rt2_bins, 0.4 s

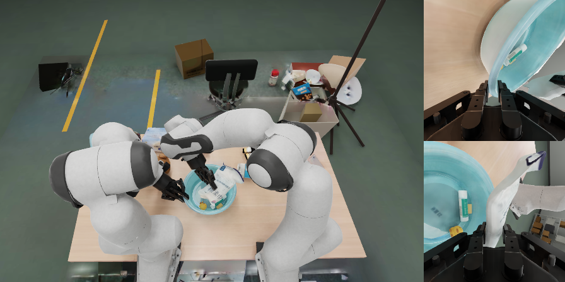R 250 41 164, -55 -53 -65, -42 -49 76, 25. L 215 163 93, -30 -72 -62, 38 -69 62, 15. Camera -163 33 1147, 55 2 -84, 5 -100 1

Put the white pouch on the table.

0 129 84 134 133 131 98 255 128 128 128 128 128 128 255
